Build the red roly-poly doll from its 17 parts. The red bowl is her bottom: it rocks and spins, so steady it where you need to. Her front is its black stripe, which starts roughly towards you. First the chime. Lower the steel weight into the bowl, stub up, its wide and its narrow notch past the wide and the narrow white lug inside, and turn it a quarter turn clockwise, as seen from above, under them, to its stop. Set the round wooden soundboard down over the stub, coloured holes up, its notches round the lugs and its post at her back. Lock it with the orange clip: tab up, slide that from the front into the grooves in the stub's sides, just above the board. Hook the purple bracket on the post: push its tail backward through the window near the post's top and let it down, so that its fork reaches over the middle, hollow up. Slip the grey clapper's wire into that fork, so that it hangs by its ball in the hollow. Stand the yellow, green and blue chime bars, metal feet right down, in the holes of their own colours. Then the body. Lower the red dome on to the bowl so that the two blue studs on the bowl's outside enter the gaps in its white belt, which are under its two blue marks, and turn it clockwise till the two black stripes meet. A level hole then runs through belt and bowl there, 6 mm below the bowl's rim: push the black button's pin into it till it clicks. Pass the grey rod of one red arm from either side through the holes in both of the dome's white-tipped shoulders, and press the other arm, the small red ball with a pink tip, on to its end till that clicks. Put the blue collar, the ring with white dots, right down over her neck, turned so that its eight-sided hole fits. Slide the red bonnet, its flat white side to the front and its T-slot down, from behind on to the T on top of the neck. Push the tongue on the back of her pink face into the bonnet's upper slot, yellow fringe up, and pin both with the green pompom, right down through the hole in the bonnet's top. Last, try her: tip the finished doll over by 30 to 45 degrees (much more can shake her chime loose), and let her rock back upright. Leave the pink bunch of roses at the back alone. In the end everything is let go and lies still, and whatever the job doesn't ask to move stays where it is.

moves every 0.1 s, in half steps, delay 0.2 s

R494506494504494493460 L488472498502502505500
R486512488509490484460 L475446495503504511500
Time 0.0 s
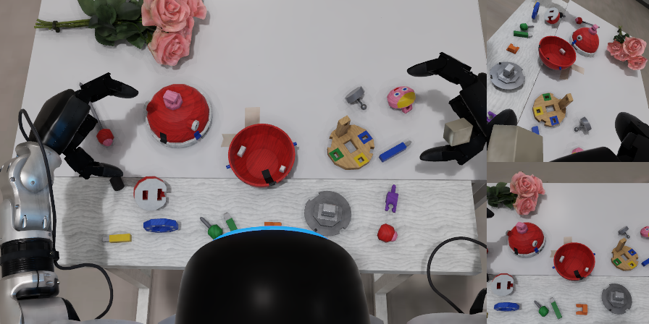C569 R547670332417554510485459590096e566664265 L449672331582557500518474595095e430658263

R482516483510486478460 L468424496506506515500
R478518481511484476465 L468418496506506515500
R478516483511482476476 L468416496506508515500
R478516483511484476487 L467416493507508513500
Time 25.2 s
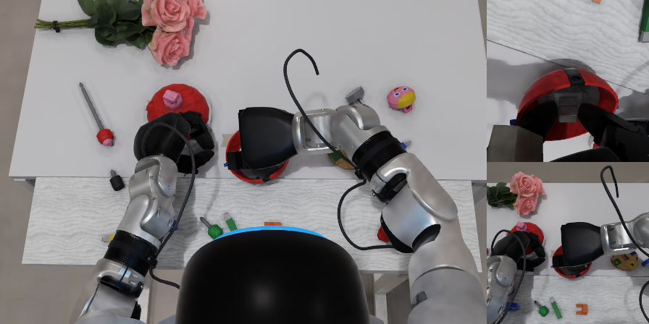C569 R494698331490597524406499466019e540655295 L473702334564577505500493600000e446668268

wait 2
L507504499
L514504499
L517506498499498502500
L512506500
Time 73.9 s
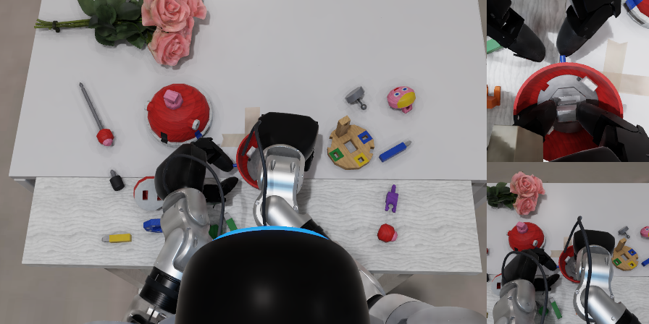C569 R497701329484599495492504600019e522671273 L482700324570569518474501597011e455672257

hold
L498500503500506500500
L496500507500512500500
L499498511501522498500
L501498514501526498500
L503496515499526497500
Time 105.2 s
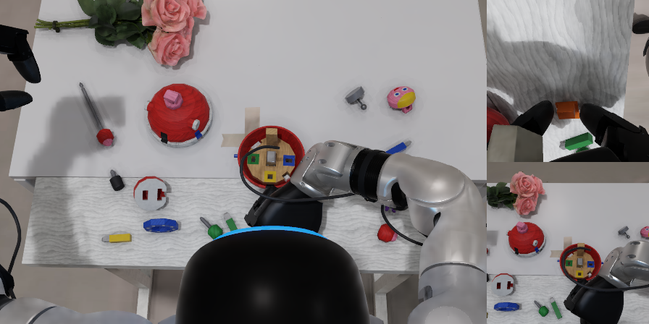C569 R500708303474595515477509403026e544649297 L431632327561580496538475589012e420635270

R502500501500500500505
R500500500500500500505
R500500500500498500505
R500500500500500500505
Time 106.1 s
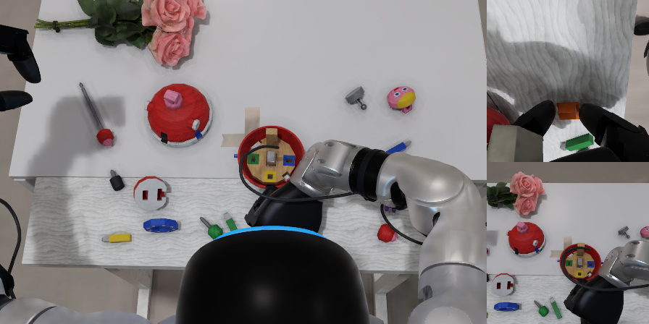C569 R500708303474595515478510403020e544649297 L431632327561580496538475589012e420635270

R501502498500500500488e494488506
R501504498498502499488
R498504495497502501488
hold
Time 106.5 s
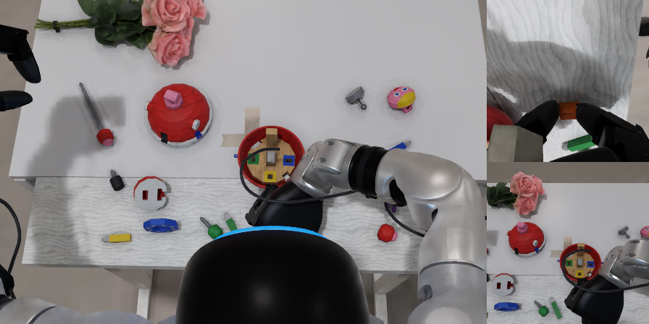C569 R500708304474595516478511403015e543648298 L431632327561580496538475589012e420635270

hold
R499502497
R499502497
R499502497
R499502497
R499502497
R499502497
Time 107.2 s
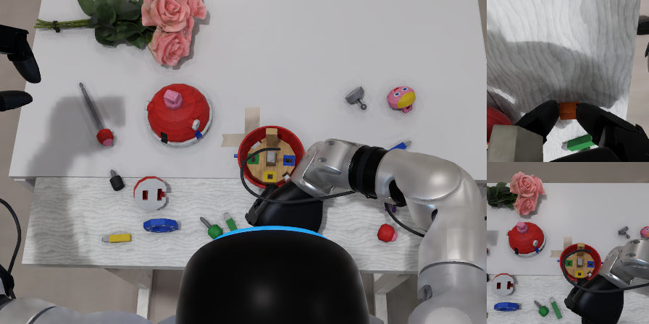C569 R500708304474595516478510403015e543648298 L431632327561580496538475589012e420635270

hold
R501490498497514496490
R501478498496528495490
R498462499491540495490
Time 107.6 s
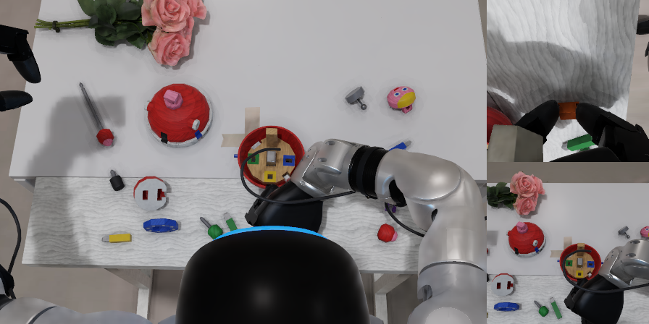C569 R500708304475595516476510403015e544648298 L431632327561580496538475589012e420635270

R492450502492542498490
R490444506492542498490
R489442512492542498490
R488440518491542500490
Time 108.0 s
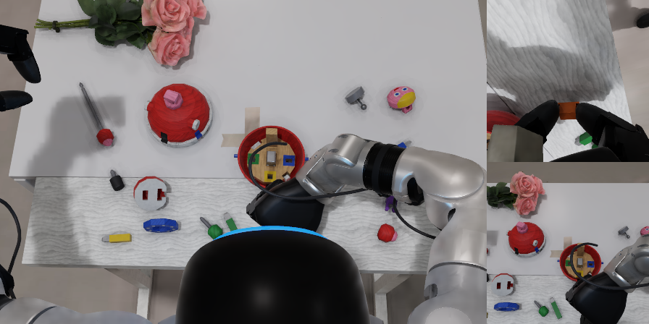C569 R501703304483597518456509411015e548646297 L431632327561580496538475589012e420635270

R488440521491542500490
R488444525494542499490
R489446528494542499490
R487450532494544499490
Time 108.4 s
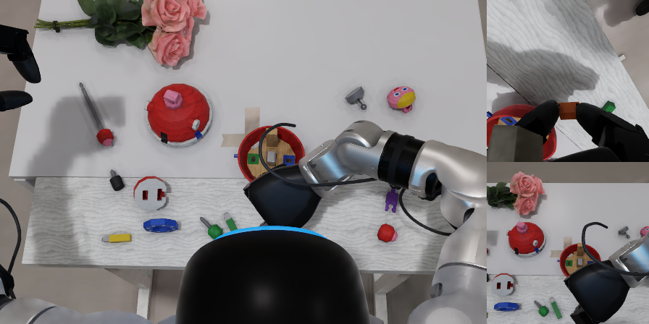C569 R501695306491598517435507425015e552643297 L431632327561580496538475589012e420635270

R487452536493544501490
R486458538493544501490
R489464540496544500490
R491474541497546498490
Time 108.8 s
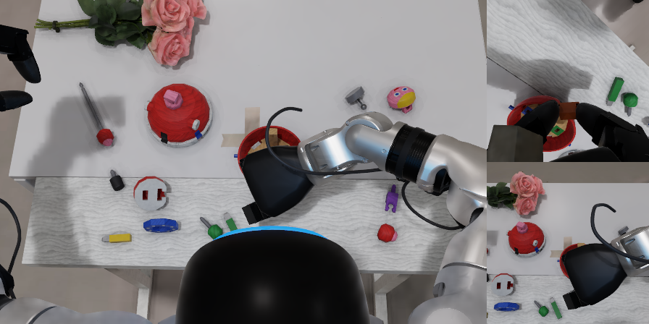C569 R499689311499599514418507443015e554642297 L431632327561580496538475589012e420635270

R492478539497546498490
R490488534494546499490
R490494531493546501490
R490504526496546500490
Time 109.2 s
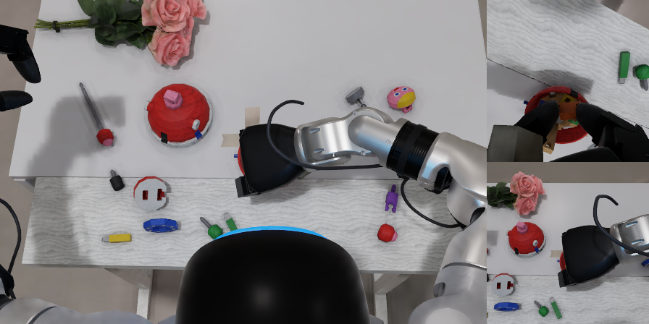C569 R499687316506599510407509466015e554642297 L431632327561580496538475589012e420635270

R491508525496546500490
R491510520496540500490
R493508517497534501490
R494506515500528500490
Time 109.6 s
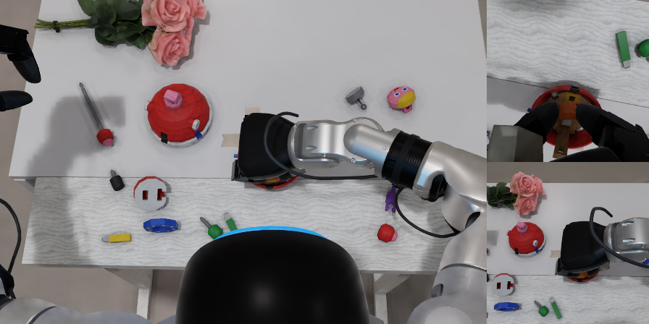C569 R498690319511599504401511490015e553645296 L431632327561580496538475589012e420635270

R496500511502520501490
R496500511502520501490
R497502510500522500490
R496506511500526500490
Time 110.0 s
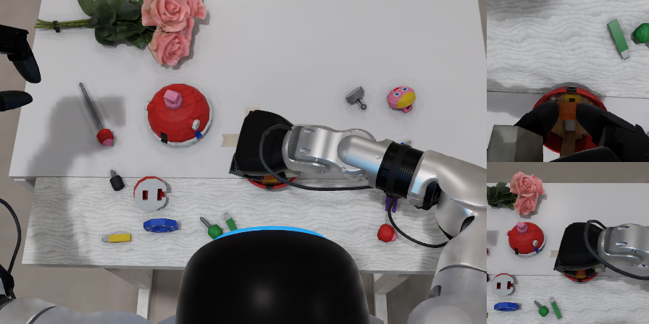C569 R498693320512599499401512506015e552648295 L431632327561580496538475589012e420635270

R494500510500522500490
R497496510502512501490
R496490507503504502490
R496490507
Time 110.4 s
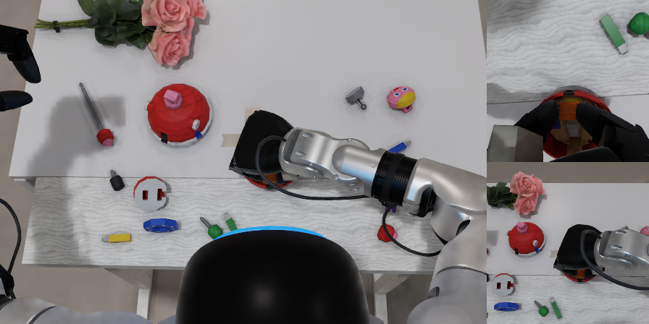C569 R498695321514599495403514518015e551650294 L431632327561580496538475589012e420635270

R496490507
R498490508
R499492506
R497494505
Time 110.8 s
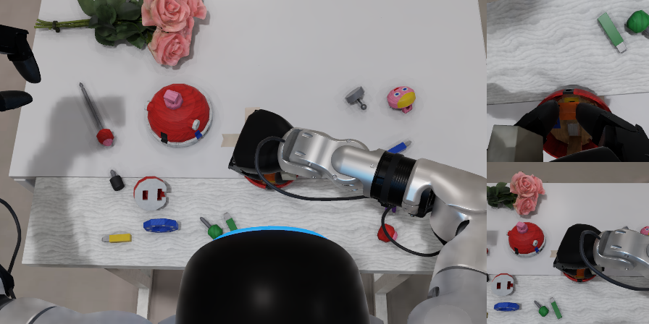C569 R497695321513599495403514519015e551650294 L431632327561580496538475589012e420635270

R498496503
R499496502
hold
hold
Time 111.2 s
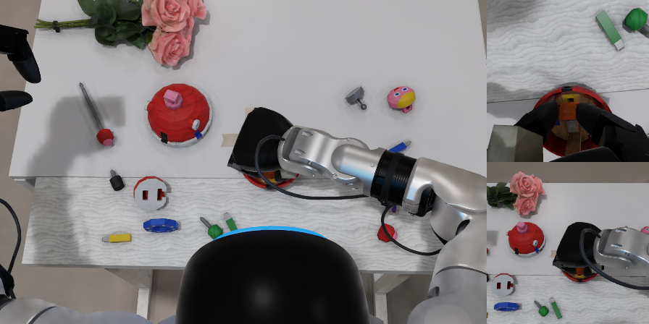C569 R497694321513599496403513519015e551650294 L431632327561580496538475589012e420635270

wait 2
R503502502
R505502503
R504506505
R503510504
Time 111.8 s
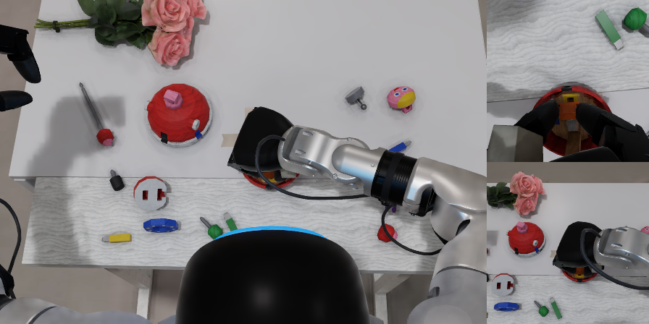C569 R497694321512599496403513519015e551650294 L431632327561580496538475589012e420635270

R503512504
R500514500
R501516498
R501518498
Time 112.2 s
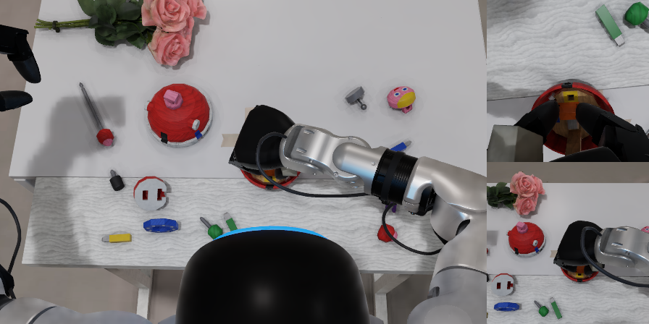C569 R497694322512599497403512519015e551650294 L431632327561580496538475589012e420635270

R501518498
R502520497
R504522497
R505522498
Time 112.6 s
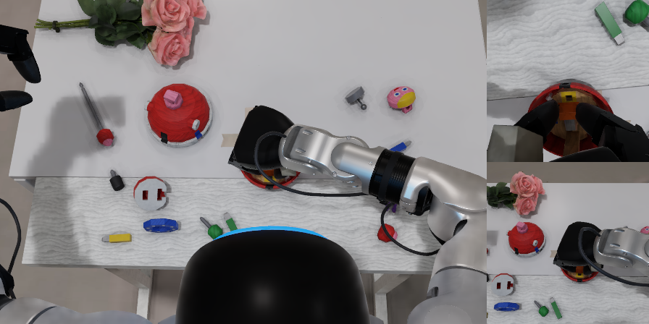C569 R497695323512599498402512519015e551650294 L431632327561580496538475589012e420635270

R505516503505502496490
R503512502509502496490
R503510504514502496490
R502506501514500499490
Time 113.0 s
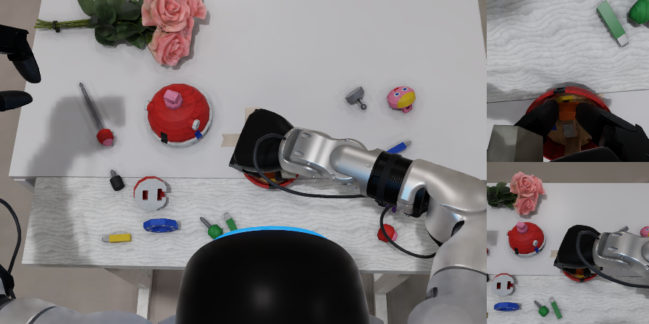C569 R497698323513599498403513519015e550651294 L431632327561580496538475589012e420635270

R501506503514500499490
R501506503514500499490
R501508503517500498490
R500506500517500498490
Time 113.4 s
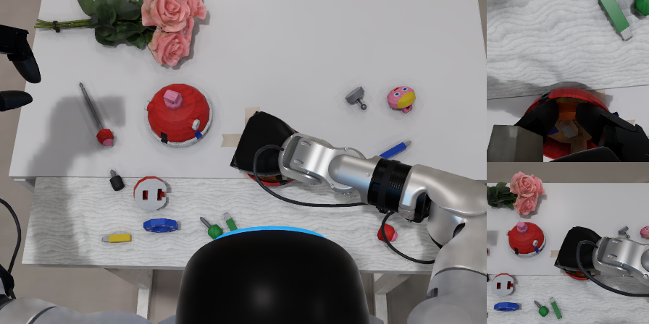C569 R498698324514599506403512521015e551652293 L431632327561580496538475589012e420635270

R501506503514500499490
R501506503513500498490
R501506503513500498490
R501506503513500498490
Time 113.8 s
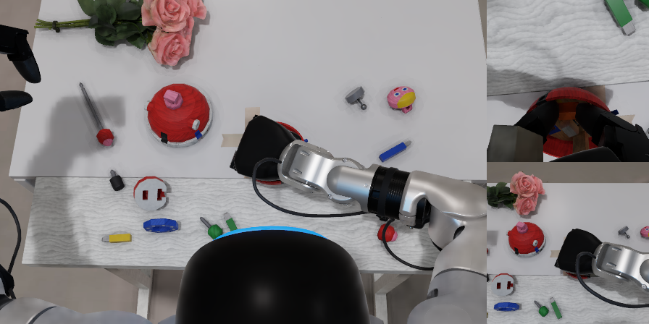C569 R498699324514598515403511522015e551653293 L431632327561580496538475589012e420635270

R499506502512500500490
R499506502509500500490
R497506501507500499490
R499506502507498499490
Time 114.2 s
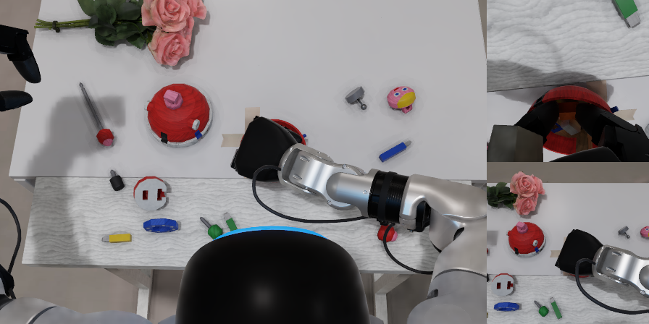C569 R498699326515596522403510523015e551654292 L431632327561580496538475589012e420635270

R501506503
R501506503
R501506503
R502508505
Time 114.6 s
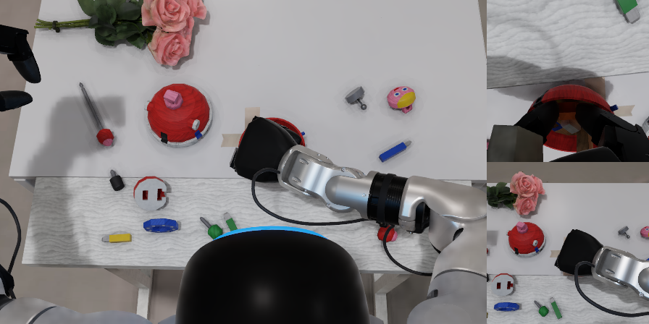C569 R498699326515596526403509523015e551654292 L431632327561580496538475589012e420635270

R503506504
R502506501
R503506499
R503506499
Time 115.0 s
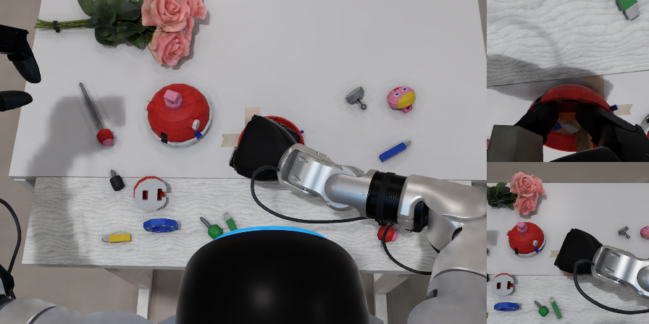C569 R497699327514595526403509522015e551654292 L431632327561580496538475589012e420635270

R503506499
R503506499
R503506499
R503506499
R503506499498502499514
R503506499498502499514
R503506499498502499512
R502504497498500499508
R500504496498500499506
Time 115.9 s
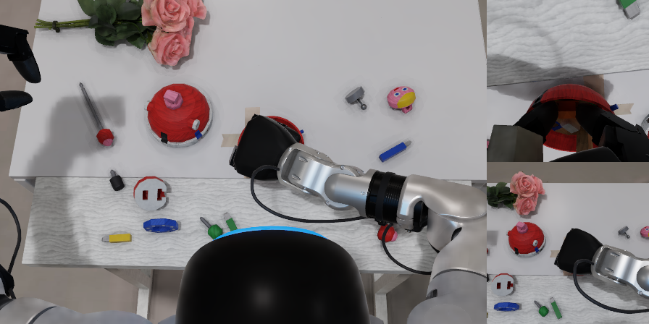C569 R498699327515595526403509523017e550654292 L431632327561580496538475589012e420635270

R500504496498500499506
R500504496498500499506
R500504496498498499505
R498494495500498500505
R497484494500498500505
R497472494500500500505
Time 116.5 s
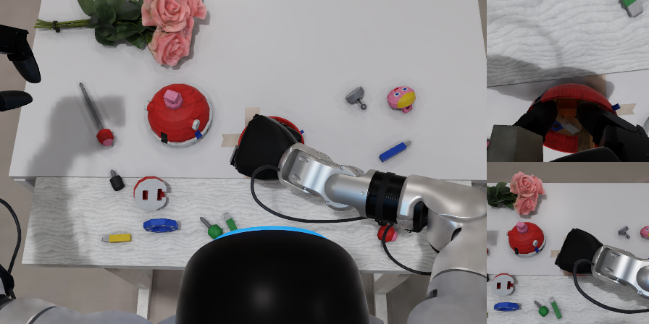C569 R498700327515595526403509523019e551654292 L431632327561580496538475589012e420635270

R495462497502500501505
R494456499501500503505
R492454498501500503505
R495464502503502504505
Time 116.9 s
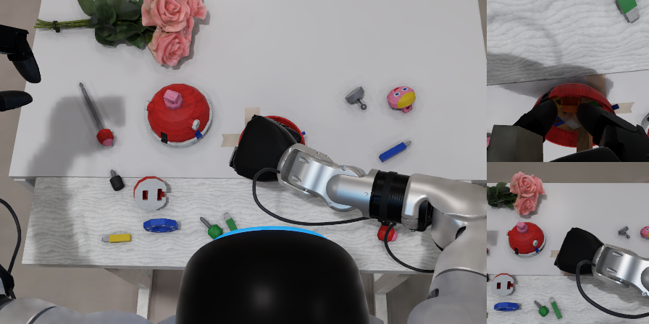C569 R498696326516595525403511522019e552653293 L431632327561580496538475589012e420635270

R495478504503502504505
R497488505503502504505
R499490506503500502505
R499490506503500502505
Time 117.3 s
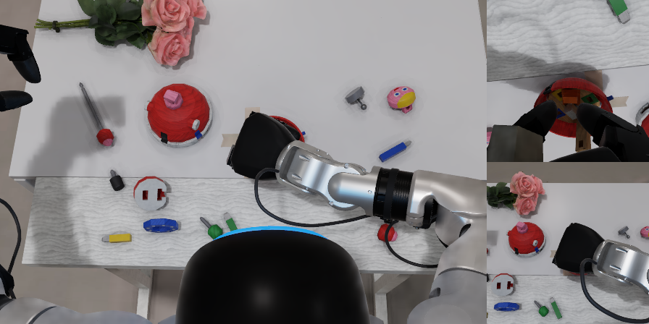C569 R497692325516596525403510522019e552651293 L431632327561580496538475589012e420635270

R499490506503500502505
R497492505502500501505
R498494503502500501505
R499498502500500500505
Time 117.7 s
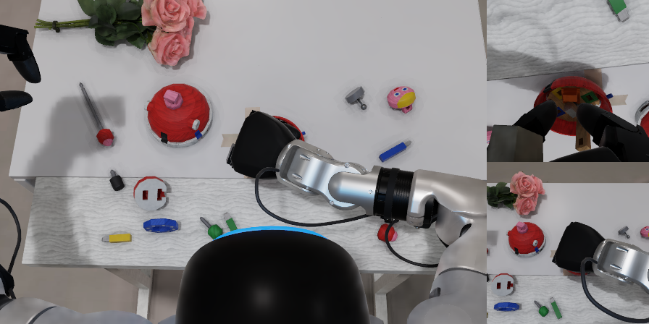C569 R497692325516595525403510523019e553651293 L431632327561580496538475589012e420635270

R499500502500500500505
R500500500500500500505
R502490501500500500505
R504480500500500500505
R517470498500500500505
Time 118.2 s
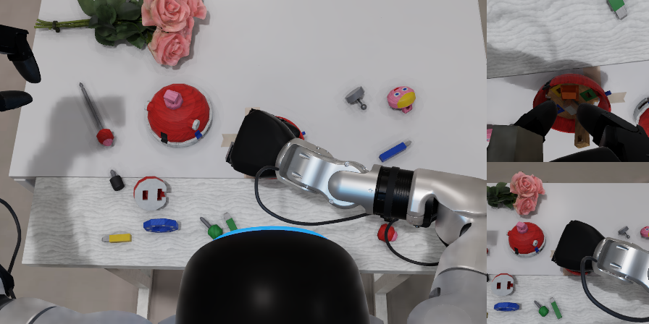C569 R497691326515595526403509523019e553651293 L431632327561580496538475589012e420635270

R529468493500500500505
R541474493499500502505
R539482492499498502505
R533488493499498502505
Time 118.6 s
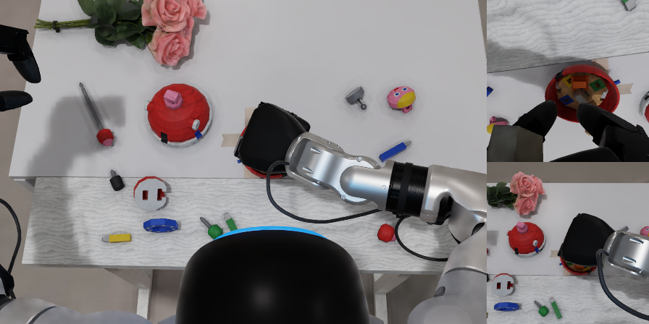C569 R501687326516595526403510524019e556648293 L431632327561580496538475589012e420635270

R521494491499498502505
R518498492499498502505
R517500494499498502505
R518502496497500501505
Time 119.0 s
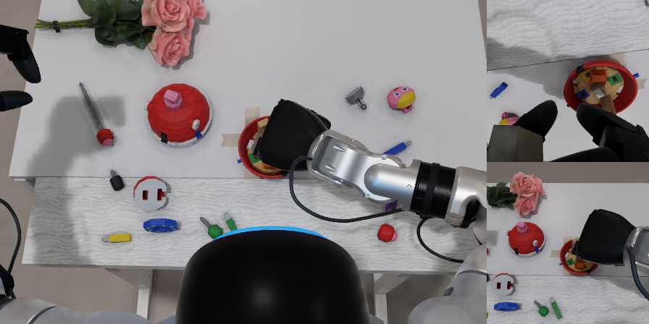C569 R507684325516595527403510523019e562646290 L431632327561580496538475589012e420635270

R516502495497500501505
R516502495497500501505
R518502496499500502505
R515502494499500502505
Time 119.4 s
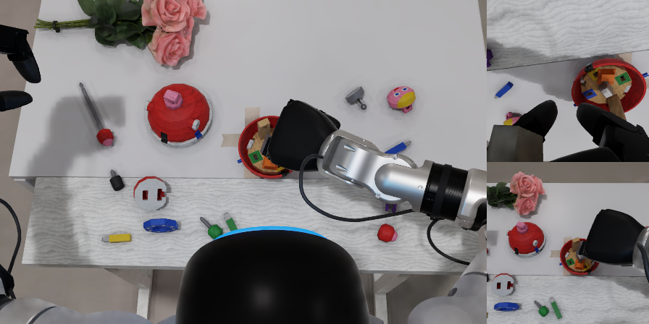C569 R510684325516595526403510523019e564645289 L431632327561580496538475589012e420635270

R509502496499500502505
R503502495499500502505
R502502497498500499505
R502504497498500499505
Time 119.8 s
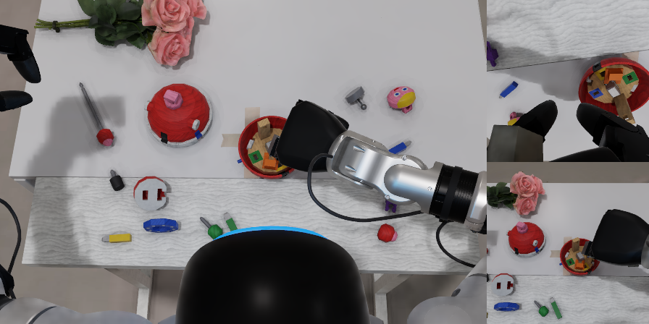C569 R512684325515595527403509523019e566644288 L431632327561580496538475589012e420635270

R503504499498500499505
R503502499500500500505
R503502499500500500505
R502502501500502500505
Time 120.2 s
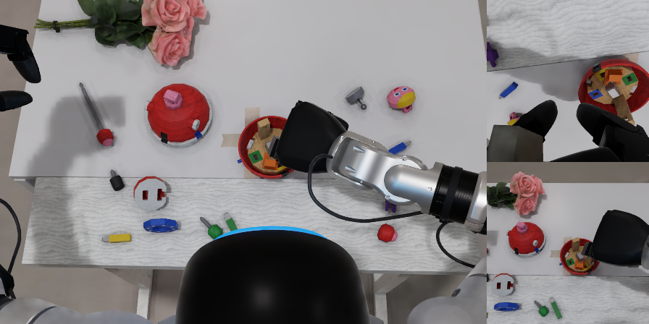C569 R512684324515595526403509523019e566644288 L431632327561580496538475589012e420635270

R500502500500500500505
R500502500500500500505
R497490501503484502511
R492480502509470505511
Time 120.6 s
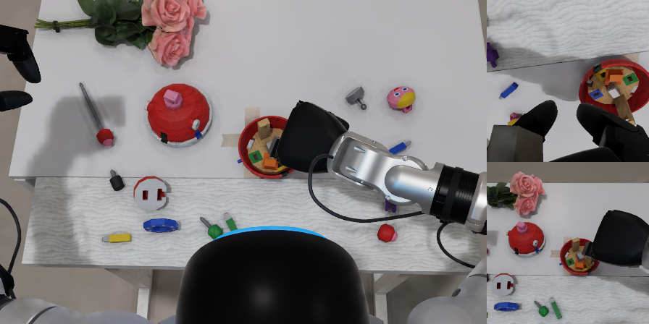C569 R512684324515595526403509523019e566644288 L431632327561580496538475589012e420635270

R482482513515460506510
R469492522515458506508
R460506535516458504507
R461516538516458504506
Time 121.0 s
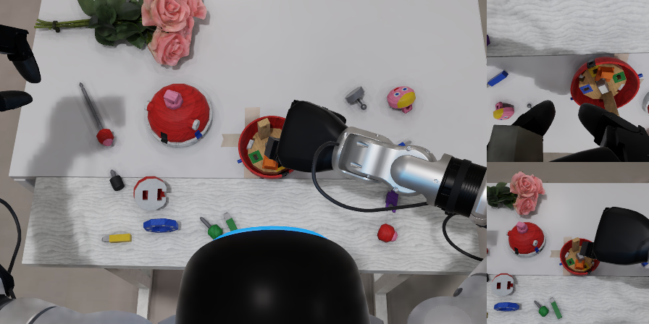C569 R510681325506594533400504507024e566642289 L431632327561580496538475589012e420635270

R474516529511472501506
R484516525509476500505
R482512524511478501505
R479512525511476501505
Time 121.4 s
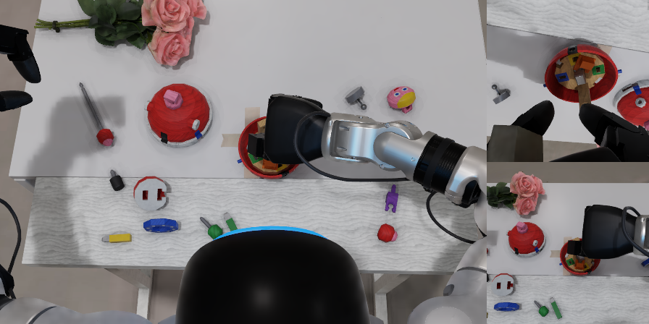C569 R503683331495591541401501485025e560642293 L431632327561580496538475589012e420635270

R488508521509484500505
R490506517507486499505
R491506516507486499505
R489506515506484501505
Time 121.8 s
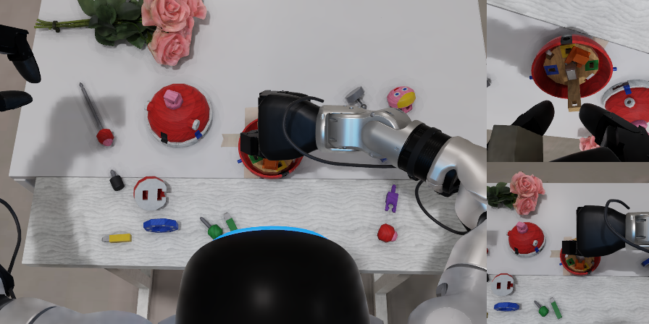C569 R500685334488589544404500473025e556642296 L431632327561580496538475589012e420635270

R492506514506486501505
R492504514507486499505
R492502514507486499505
R496500511505492498505
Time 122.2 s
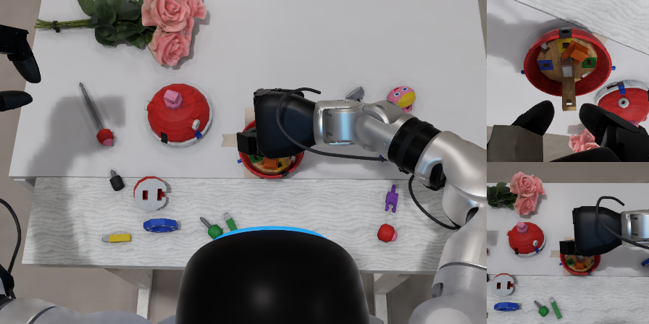C569 R498686336482587546407500464025e552642297 L431632327561580496538475589012e420635270

R501500507503498499505
R502498505501500498505
R500498504501500498505
R501498503501500498505
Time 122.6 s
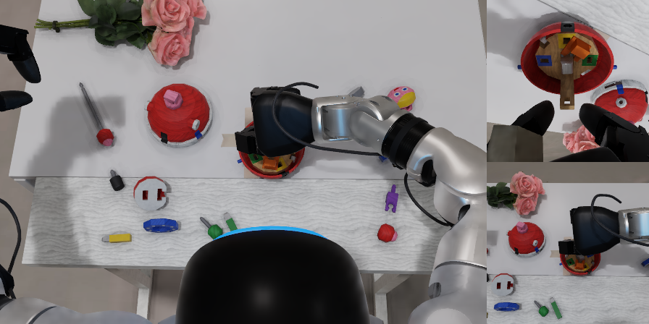C569 R497687337480586547408500460025e550642298 L431632327561580496538475589012e420635270

R501498503503500499505
R499498502501500498505
R499498502500500500505
R500498500500500500505
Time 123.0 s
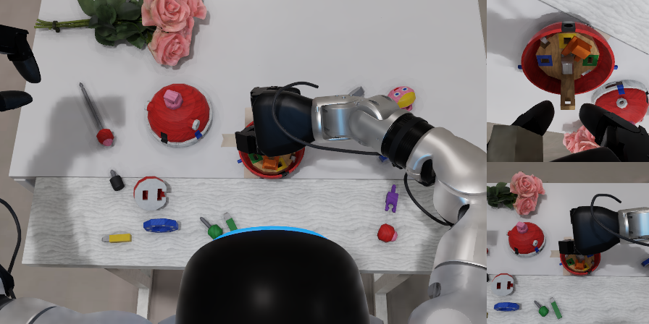C569 R497687337480586547408501460025e550642298 L431632327561580496538475589012e420635270

R500500500500500500505
R500500500500500500505
R500500500500500500505
R497508505500500500505
R495514509500500500505
R498518512500500500505
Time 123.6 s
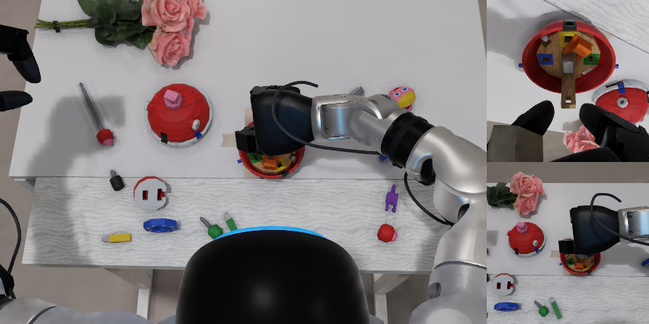C569 R497687337481586547408501460025e550642298 L431632327561580496538475589012e420635270

R502520513501500498505
R503516506501502498505
R503516506498502499505
R502516505500500500505
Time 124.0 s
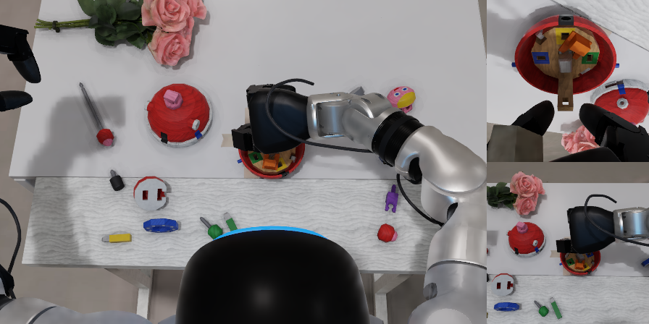C569 R495689339480586547409501460025e547643299 L431632327561580496538475589012e420635270

R504520509499500497505
R504516505499500497505
R503512502499500497505
R504508500498500499505
